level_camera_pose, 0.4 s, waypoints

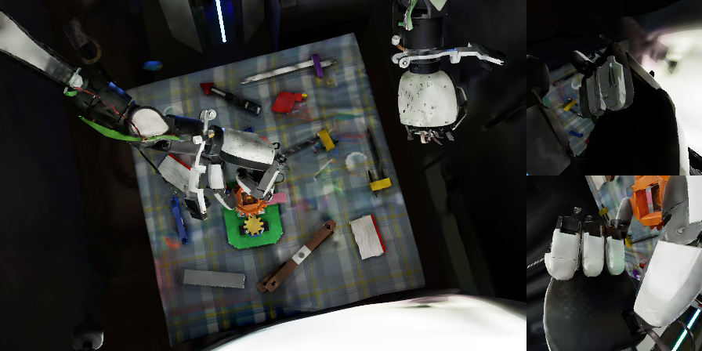R -24 1007 161, 6 97 -24, -98 2 -18, 42, tips 39 107 72, 40 40 80, 22 77 8, 37 76 -6, 51 75 -20. L 304 972 317, 0 100 8, 5 8 -100, 27, tips 45 -96 67, 42 -42 69, 27 -70 9, 41 -69 -5, 55 -66 -17. Camera 1104, 0 98 20, 100 0 0
R494752290506597476402502482042t500500500i500500500m500500500r500500500l500500500 L576743329500600508505508400027t500500500i500500500m500500500r500500500l500500500

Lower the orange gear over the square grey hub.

R493752290506597475402502482028 L576743329500600508504508400034i500499500
